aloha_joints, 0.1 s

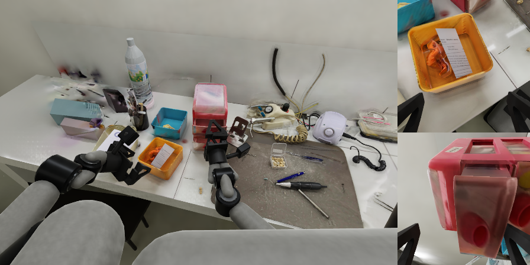R joints 15 10 -39 -101 87 -31 -16, 543 14 164, 98 11 15, 15 2 -99, 89. L joints 33 62 28 -138 31 39 -40, 439 251 129, 50 -50 -71, -71 -71 0, 89. Torso joints 696. Base. Camera 65 60 647, 70 0 -72, -1 -100 -1
[0.584, 1.091, 0.492, -2.407, 0.543, 0.674, -0.690, 0.99, 0.269, 0.182, -0.685, -1.763, 1.523, -0.546, -0.284, 0.99, 0.696, 0.000, 0.000, 0.000]

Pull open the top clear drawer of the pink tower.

[0.584, 1.091, 0.492, -2.407, 0.543, 0.674, -0.690, 0.99, 0.325, 0.233, -0.725, -1.837, 1.490, -0.586, -0.279, 0.99, 0.696, 0.000, 0.000, 0.000]
